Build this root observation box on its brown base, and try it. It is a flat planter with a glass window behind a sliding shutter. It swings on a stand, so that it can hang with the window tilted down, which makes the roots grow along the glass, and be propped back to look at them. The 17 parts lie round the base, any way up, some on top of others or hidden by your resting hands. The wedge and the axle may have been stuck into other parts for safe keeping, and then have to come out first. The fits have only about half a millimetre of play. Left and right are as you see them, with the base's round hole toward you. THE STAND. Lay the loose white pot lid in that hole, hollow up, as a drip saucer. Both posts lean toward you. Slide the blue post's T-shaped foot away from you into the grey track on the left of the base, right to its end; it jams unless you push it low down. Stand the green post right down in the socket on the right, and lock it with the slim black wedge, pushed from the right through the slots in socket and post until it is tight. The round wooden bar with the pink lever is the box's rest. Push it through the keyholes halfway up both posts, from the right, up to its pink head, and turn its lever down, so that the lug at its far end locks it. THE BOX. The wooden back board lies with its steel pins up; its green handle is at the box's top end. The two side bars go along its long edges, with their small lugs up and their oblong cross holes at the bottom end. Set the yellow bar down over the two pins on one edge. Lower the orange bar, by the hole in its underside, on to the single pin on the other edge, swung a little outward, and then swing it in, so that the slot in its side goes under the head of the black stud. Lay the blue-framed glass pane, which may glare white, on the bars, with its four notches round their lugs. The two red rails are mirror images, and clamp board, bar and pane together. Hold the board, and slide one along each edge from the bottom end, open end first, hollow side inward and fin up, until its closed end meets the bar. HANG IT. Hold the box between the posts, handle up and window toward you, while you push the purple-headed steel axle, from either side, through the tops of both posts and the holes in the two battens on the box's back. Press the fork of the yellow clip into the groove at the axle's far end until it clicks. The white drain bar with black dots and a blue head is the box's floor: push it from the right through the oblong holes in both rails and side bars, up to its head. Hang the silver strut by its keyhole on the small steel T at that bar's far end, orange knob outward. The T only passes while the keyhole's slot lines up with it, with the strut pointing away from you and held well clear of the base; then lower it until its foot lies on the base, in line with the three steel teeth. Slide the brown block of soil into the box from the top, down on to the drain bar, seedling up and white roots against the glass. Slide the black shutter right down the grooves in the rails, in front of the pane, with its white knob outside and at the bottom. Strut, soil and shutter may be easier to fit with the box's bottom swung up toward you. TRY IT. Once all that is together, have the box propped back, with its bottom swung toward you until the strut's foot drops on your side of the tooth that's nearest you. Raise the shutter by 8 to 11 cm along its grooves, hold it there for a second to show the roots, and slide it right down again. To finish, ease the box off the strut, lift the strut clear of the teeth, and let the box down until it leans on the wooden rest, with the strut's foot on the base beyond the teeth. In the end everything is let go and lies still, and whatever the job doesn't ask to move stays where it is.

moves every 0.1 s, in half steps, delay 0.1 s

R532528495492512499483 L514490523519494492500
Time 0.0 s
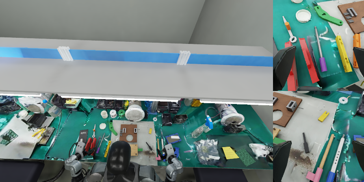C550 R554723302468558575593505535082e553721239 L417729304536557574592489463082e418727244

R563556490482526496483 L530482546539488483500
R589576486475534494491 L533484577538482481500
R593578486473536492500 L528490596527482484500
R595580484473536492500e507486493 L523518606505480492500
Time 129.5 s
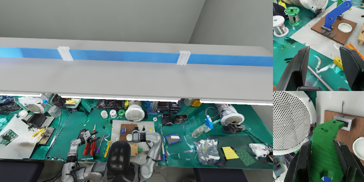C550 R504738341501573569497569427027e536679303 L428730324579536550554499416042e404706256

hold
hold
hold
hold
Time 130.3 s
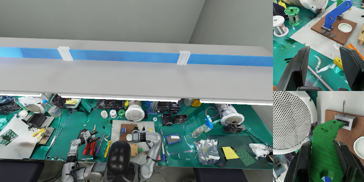C550 R503737341501572569497569428027e536679303 L428730324579536550554499416042e404706256

hold
hold
hold
hold
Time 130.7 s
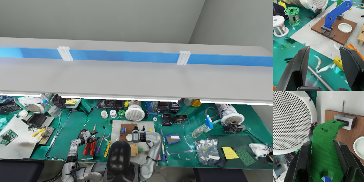C550 R503737341501572569497569428027e536679303 L428730324579536550554499416042e404706256

hold
hold
hold
hold
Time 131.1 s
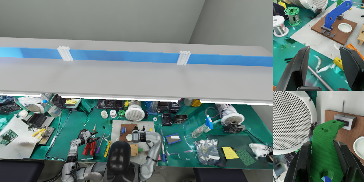C550 R503737341501572569497569428027e536679303 L428730324579536550554499416042e404706256

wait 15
R500502498
R500504496498500500490
R499508494
R499508492496500500490
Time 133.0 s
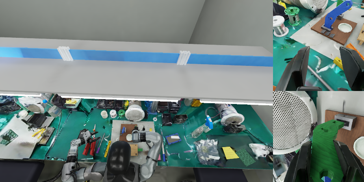C550 R503737341501572569497569428027e536679303 L428730324579536550554499416042e404706256

R499508494
R499508494
R500506496
R500506496
R500506496
R500506496
R500506496
R500504496
R498504496
R498504498
R500504498
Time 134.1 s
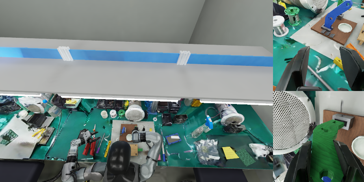C550 R503738340501573568497568427027e536679303 L428730324579536550554499416042e404706256

hold
R500504498
R500504498
R500504498
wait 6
R500502500
R500504500
R500504500
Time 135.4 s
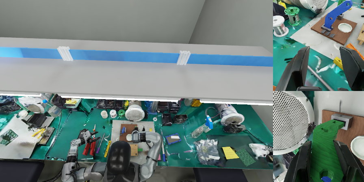C550 R503738340501574568497568426027e536680303 L428730324579536550554499416042e404706256

R500504502
R500504502
R500506502
R500506502
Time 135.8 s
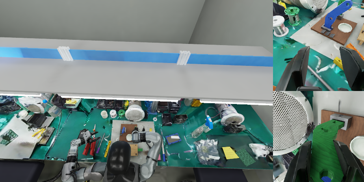C550 R503739339501574568497568426027e535680303 L428730324579536550554499416042e404706256

R500506502e494492501
R500506502e494492501
R502510502
R502508502
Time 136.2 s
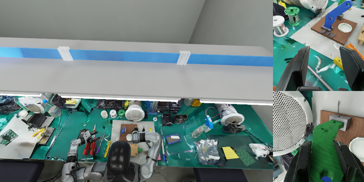C550 R503740339501574568497568426027e535680304 L428730324579536550554499416042e404706256

R500506502
R500504502
hold
hold
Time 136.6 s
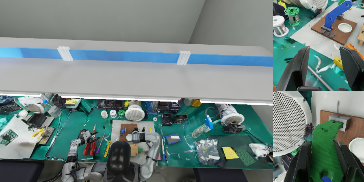C550 R503741339501574568497568426027e535680304 L428730324579536550554499416042e404706256

hold
R502504502
R500508502
R500510502
R500512502
R500510502
R500508502
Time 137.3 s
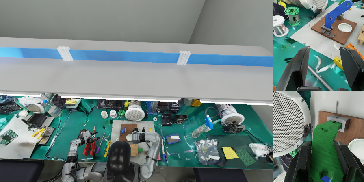C550 R503742339501574568498568426027e534681304 L428730324579536550554499416042e404706256

R500508502
R500508502
R500510502e494496501
R500510502e494494501
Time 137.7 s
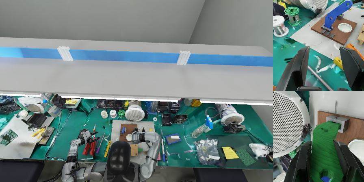C550 R503743339501574568498568426027e534682304 L428730324579536550554499416042e404706256

R500510502
R500504502
R500504502
R502504500
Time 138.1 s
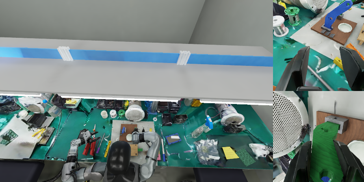C550 R503744340501573568498568427027e533681304 L428730324579536550554499416042e404706256

R502504500
R500504502
R500504502
R502504502
hold
R500504502
R502504500
R502504502
R500504502
R502504502
R502504502
R500502502500500500522
R500500502500500500522
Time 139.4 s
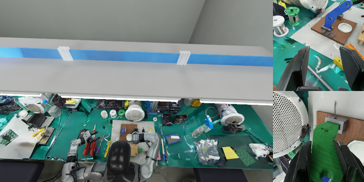C550 R503744340501573568498568427027e533681304 L428730324579536550554499416042e404706256

R502500500500500498518
hold
hold
hold
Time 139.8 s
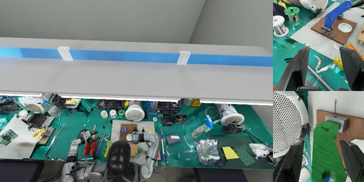C550 R503745340500573568497568427048e533681304 L428730324579536550554499416042e404706256

hold
hold
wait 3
R499490494
R499480486
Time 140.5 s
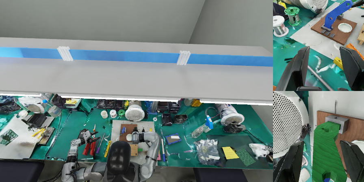C550 R503744340501573568498568427048e533681304 L428730324579536550554499416042e404706256

R500474480
R498472478
R498474480
R498474480
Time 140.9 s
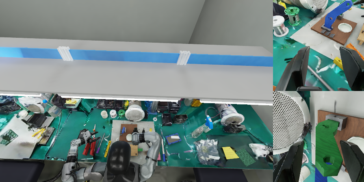C550 R503740337501573568498568427048e534678303 L428730324579536550554499416042e404706256

R498474480
R498474478
R500474476
R500474478
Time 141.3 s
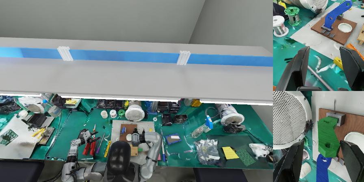C550 R503736334501573568498568427048e534675302 L428730324579536550554499416042e404706256

R499484486
R499494492
hold
hold
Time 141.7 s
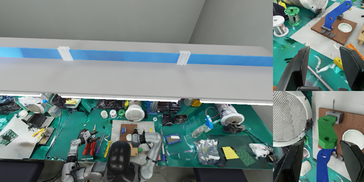C550 R503733331501573568498568427048e534672301 L428730324579536550554499416042e404706256

hold
hold
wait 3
R532510479485514507490
R563520458469528515490
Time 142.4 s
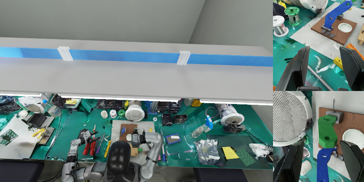C550 R504733331502574568497568426046e536673300 L428730324579536550554499416042e404706256

R578532449460538520494
R572538450458538522500
R567546460462540523500
R562548471468540525500
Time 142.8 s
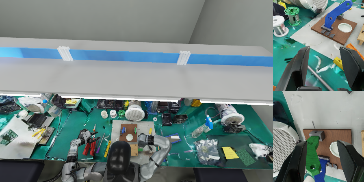C550 R518738323506588548470547417039e548674293 L428730324579536550554499416042e404706256

R559560467472542527500
R563568462476544528500
R560570449479544530500
R557568441481542532500
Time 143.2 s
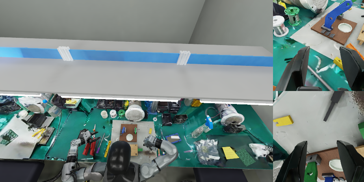C550 R530748316502595530440525424039e558678284 L428730324579536550554499416042e404706256

R544552448477542530500
R533540459473540530500
R516520479482526520500
R509512485491512509500
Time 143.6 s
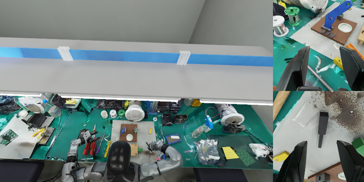C550 R538756308492598518420504440039e562680276 L428730324579536550554499416042e404706256

R499506490494502503500
R499506490
R501506490
R499506490
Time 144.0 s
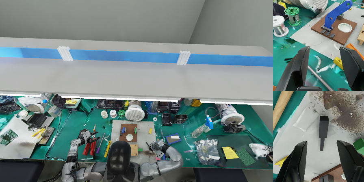C550 R538757308490598517419502442039e562681275 L428730324579536550554499416042e404706256

R499506492
R499506492
R499506492
R499504490
R499504490
R499504492
R499504492
R499504492
R499504492
R499504492
R499512494
R498518496
R498522498
R500520502
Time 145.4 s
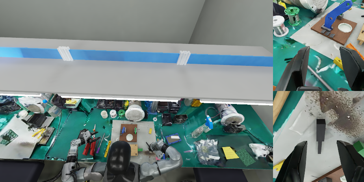C550 R538759307489598514418500442039e562681276 L428730324579536550554499416042e404706256

R500520502
R502512502
R502512502
R502512500
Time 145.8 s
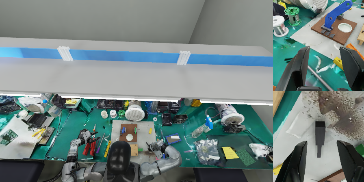C550 R537761307489598514418499442039e562683278 L428730324579536550554499416042e404706256

R502514500498502498500
R502514500
R502512500
R502512498
